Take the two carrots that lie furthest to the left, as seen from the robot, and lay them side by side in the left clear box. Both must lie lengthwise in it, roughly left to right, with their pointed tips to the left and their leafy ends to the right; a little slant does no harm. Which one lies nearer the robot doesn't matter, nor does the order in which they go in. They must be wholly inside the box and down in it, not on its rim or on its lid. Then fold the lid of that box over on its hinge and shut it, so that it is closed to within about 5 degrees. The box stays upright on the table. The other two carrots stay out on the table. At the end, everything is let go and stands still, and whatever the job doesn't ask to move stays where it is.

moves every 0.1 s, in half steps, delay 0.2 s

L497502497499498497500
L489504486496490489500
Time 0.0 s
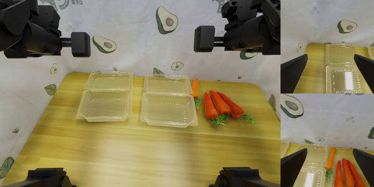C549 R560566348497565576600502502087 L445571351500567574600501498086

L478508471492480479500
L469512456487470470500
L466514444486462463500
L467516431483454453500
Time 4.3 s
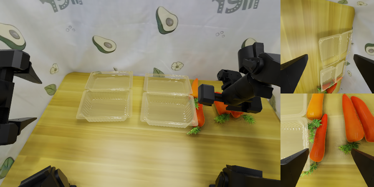C549 R569614323490595529598514486078 L435579307512585551506448586085

R491504492499500506500
R492500494
R491502496500500504500
R492502494501502507500
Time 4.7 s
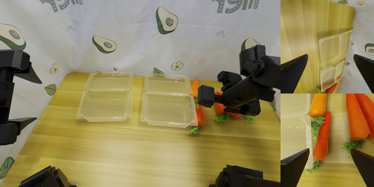C549 R567614322486595529597518486078 L435579307512585551506448586085

R492504494501500507500
R492502494501500507500
R492502494
R492500494500500504500
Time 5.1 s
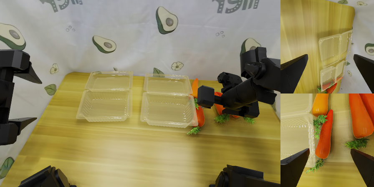C549 R565615321483594530596522486078 L435579307512585551506448586085

R492500494501500507500
R493500495501500507500
R495502496
hold
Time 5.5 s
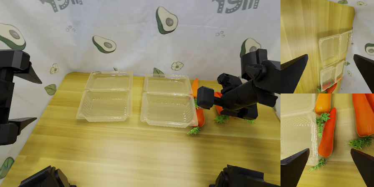C549 R564615320479593530595527486078 L435579307512585551506448586085

hold
hold
hold
R495506502500506500472
R491512507500512500472
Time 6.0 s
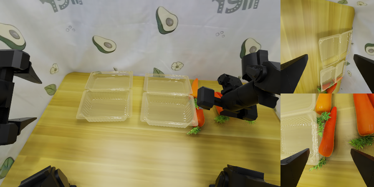C549 R564615319478593530595527486078 L435579307512585551506448585085

R489514510500516500461
R489514510500516500483
R487514510500516500471
R489516510498514499488
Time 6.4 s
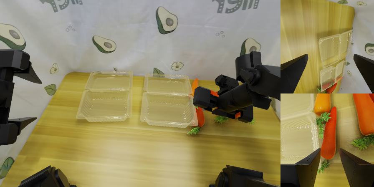C549 R562617321482593532594526478018 L435579307512585551506448585085

R492516509498512499485
R492516508500512500500
R494518504499508502500
R497520503
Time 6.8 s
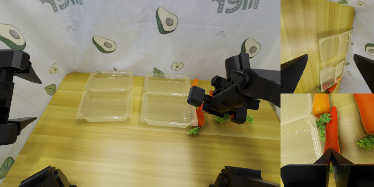C549 R560620323485593534592526469000 L435579307512585551506448585085

R499520502
R500520500
R503518497
R508516497
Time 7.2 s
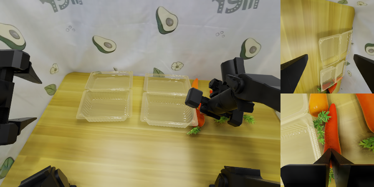C549 R559624323485593534591526467000 L435579307512585551506448586085

R516512494
R520510489
R523508488
R521508487
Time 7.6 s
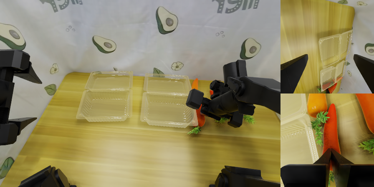C549 R562625323485592535591527468000 L435579307512585551506448586085

R520506489
R518504488
R520504489
R519504491
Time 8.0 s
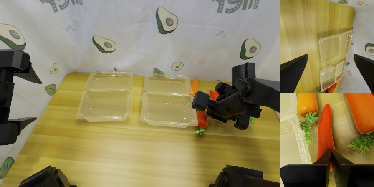C549 R566626321485593534591526467000 L435579307512585551506448586085

R517498492
R516492494
R507474499500500500514
R499460502501500498511
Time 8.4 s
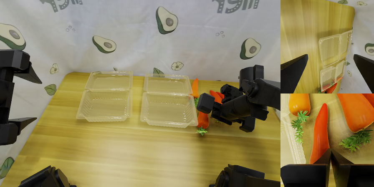C549 R569626319485593533591526467000 L435579307512585551506448586085

R495460502501500498529
R497470503500502500516
R495472502502502501530
R495472502502500501517
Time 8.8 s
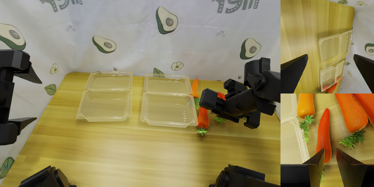C549 R569619319485593533591526467033 L435579307512585551506448586085

R494470504500500500529
R494470504500500500517
R497482503500500500510
R500492500
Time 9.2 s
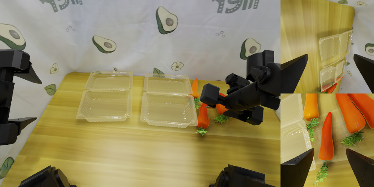C549 R568613320485593534591526467073 L435579307512585551506448586085

hold
hold
hold
hold
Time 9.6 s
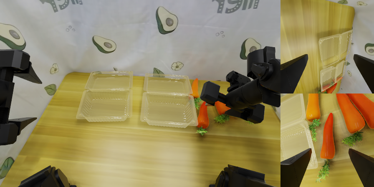C549 R568612320485593534591526467070 L435579307512585551506448586085

R497512501501498503492
R497524503500498504492
R497520501
R497518501501500503496
R497524501503498503492
R498520499
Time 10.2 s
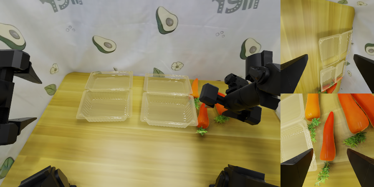C549 R567616320483593534590528468054 L435579307512585551506448586085

R497520501501498503495
R497522503499500502494
R497520503
R497518503499498502500
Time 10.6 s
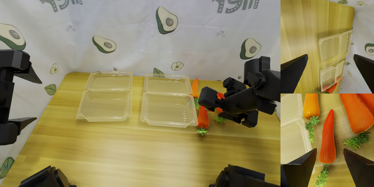C549 R567620321481592535590530469048 L435579307512585551506448586085

R496518505
R498516506
R498514506
R498514504
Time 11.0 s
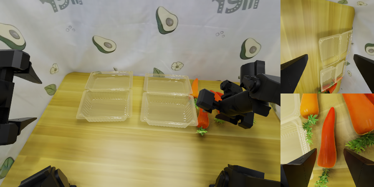C549 R566623322480592535590531470050 L435579307512585551506448586085

R497514503
R497512503
R497508501
R497508501
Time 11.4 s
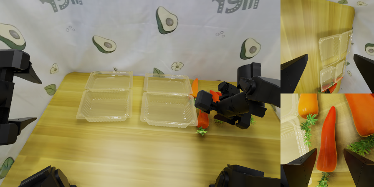C549 R566626322480592535590531470050 L435579307512585551506448586085

R499510502
R498510504
R499510502
R498508504
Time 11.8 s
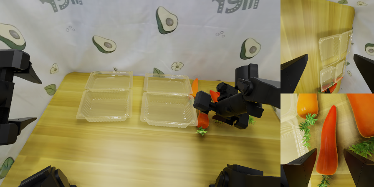C549 R566627323480592535590531470050 L435579307512585551506448586085

R499508502
R499508502
R497510501
R497510503
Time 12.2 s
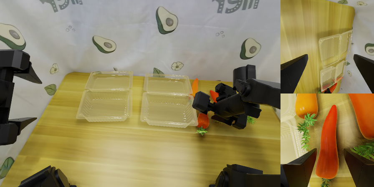C549 R565629324480592535590531470050 L435579307512585551506448586085

R497510503
R497510503
R499508502
hold
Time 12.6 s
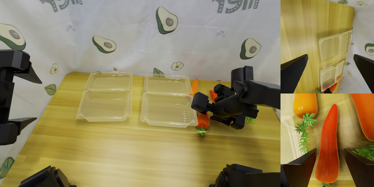C549 R565630324480592535590531470050 L435579307512585551506448586085

hold
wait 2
R500500500502500501495
R501500498500500500495
R499500497500500500495
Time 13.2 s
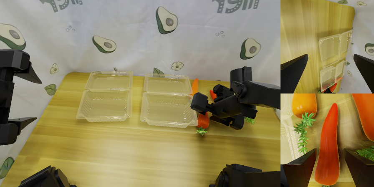C549 R565631324480592535590531470046 L435579307512585551506448585085

R500498500500500500495
R501498503500500500495
R502500501500500500495
R500500500500500500495
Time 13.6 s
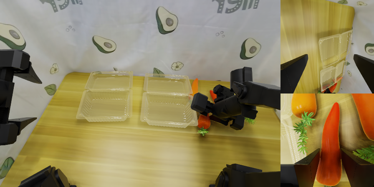C549 R565631324480592535590531470037 L435579307512585551506448585085

R498500499500500500495
R500500500500500500495
R501502498500500500495
R500500500500500500495
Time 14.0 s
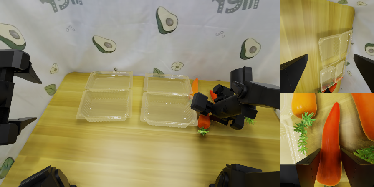C549 R565631324480592535590531470034 L435579307512585551506448585085

R508482491500500500508
R519464486
R517430492500500491500
R508408501496500483500
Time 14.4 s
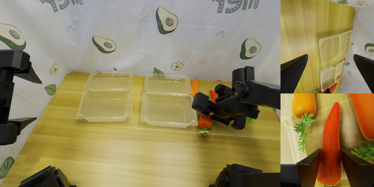C549 R567628323480592534590531469034 L435579307512585551506448585085

R501404507494500480500
R497412507492500479500
R498450506497500488500
R499484502
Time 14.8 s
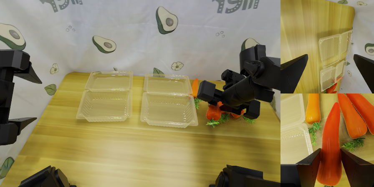C549 R567610324491595531593519469034 L435579307512585551506448585085

hold
hold
hold
R496498505500496500500
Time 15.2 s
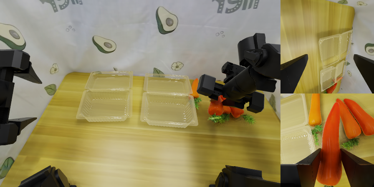C549 R567608324494595531593516469034 L435579307512585551506448585085

R484494517501484498500
R465488535502468496500
R443484551502452494500
R423482562504438495500
R401482568507426494500
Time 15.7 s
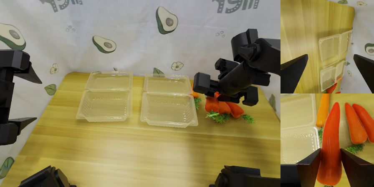C549 R561606330490595529598515488034 L435579307512585551506448585085

R381486568508416492500
R360490561509410493500
R343496554511408494500
R330504539511406494500
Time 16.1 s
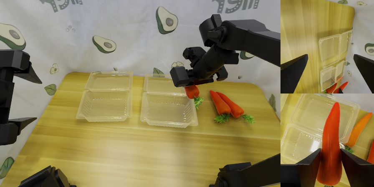C549 R539603345478594524590510543034 L435579307512585551506448585085

R322512523512406497500
R323516506513408499500
R330520489513414499500
R341524474513422499500
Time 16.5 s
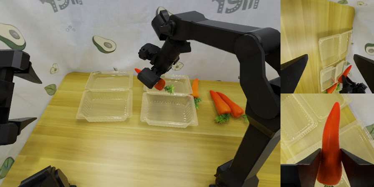C549 R504606351467594513545503589034 L435579307512585551506448585085

R360524465513432501500
R386522466510444502500
R417516470508458501500
R452510481504476502500
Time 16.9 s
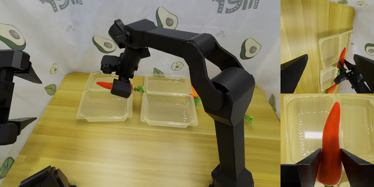C549 R475611346463593503498496600034 L435579307512585551506448586085

R483504493502490501500
hold
hold
hold
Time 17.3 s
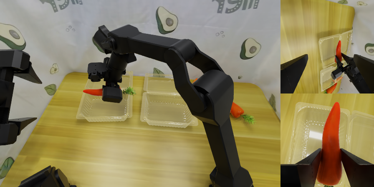C549 R469613344462593500487495599034 L435579307512585551506448586085

hold
R501510503501500492500
R503524503502498486500
R501520503501498487500
R502522501500498489500
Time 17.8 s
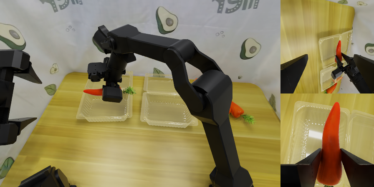C549 R469615344467594501487494599034 L435579307512585551506448586085

R501526503502500490500
R501520503501500494500
R502520501
R499522502501500498500
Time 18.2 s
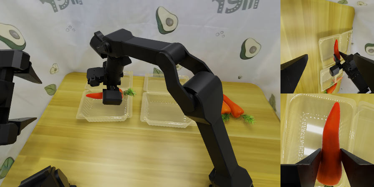C549 R469619344473596501485494599034 L435579307512585551506448585085

R502530501
R498530499
R500530500
R499528502
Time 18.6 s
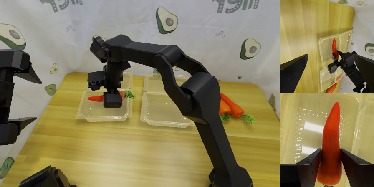C549 R469624344474596502485494599034 L435579307512585551506448585085

R500516500500500500514
R498506499499500502510
hold
hold
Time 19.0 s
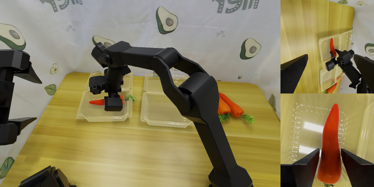C549 R469627344474596501485495599048 L435579307512585551506448585085

hold
hold
hold
hold
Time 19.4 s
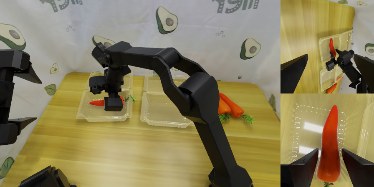C549 R469627344473596501485495599044 L435579307512585551506448585085

R500482500
R500464500
R504442500500500500508
R508430501500500500508
R517430501500498500519
R522434501500500500513
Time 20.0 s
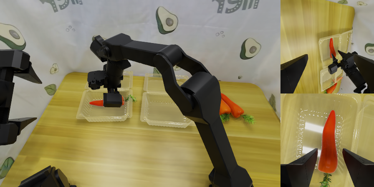C549 R470618345473596501486495599053 L435579307512585551506448585085

R515464500500500500507
R504490500
hold
hold
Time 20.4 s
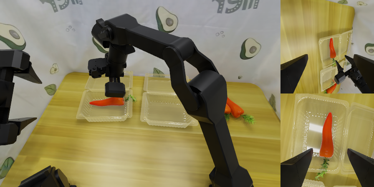C549 R473609345473596501485495599065 L435579307512585551506448585085

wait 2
R505500504500504500500
R522500514498514499500
R546496529496528500500
R571496542494544504500
R594496550493558506500
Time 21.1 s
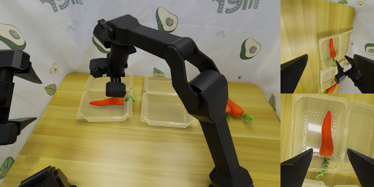C549 R477609347474596502494496600065 L435579307512585551506448585085

R614498550491570505500
R628498547491576507500
R641498542490582509500
R650502531489588510500
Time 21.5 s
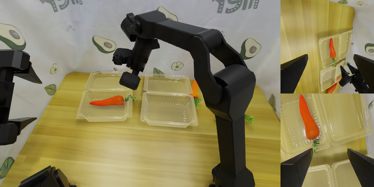C549 R499609356473596509539502592065 L435579307512585551506448585085

R653504519490590513500
R651506505490592513500
R647508494492590514500
R638510484492586514500
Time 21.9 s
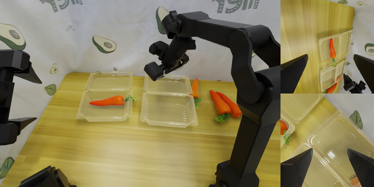C549 R530609360475595520585512552065 L435579307512585551506448585085

R625512474494580515500
R608512468496572514500
R592510468497564512500
R572510470498552510500
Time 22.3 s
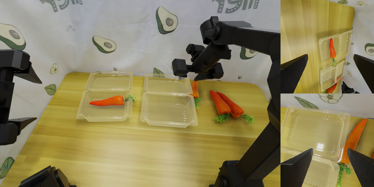C549 R555612354480594529598521497065 L435579307512585551506448585085

R550508476499538508500
R528504486500522504500
R511500494499508502500
hold
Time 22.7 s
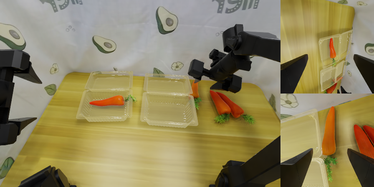C549 R566613349484593533592526470065 L435579307512585551506448585085

hold
hold
hold
hold
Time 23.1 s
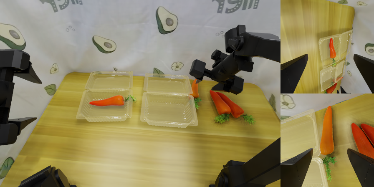C549 R566613348484593533592526470065 L435579307512585551506448585085

R498506506501502498486
R496512509501502498486
R494516513500502500482
R493518512500502500492
R493518512500502500480
R491518511500504500495
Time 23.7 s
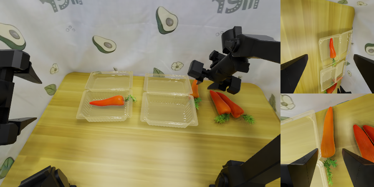C549 R565616350485593533591526469029 L435579307512585551506448585085

R493516512500504500480
R493516512500502500494
R493516512500502500482
R493518510
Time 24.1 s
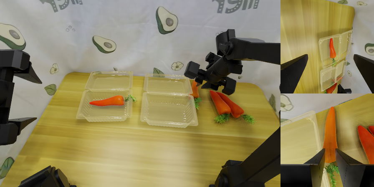C549 R563619353486593533591526467004 L435579307512585551506448585085

R494518508
R497520507
R498518506
R500520500
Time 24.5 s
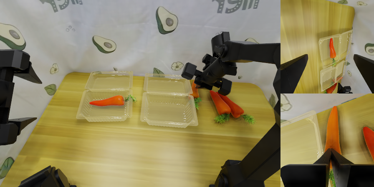C549 R562623355486593534591526467000 L435579307512585551506448585085

R498522499
R500520500
R509518495
R516518489
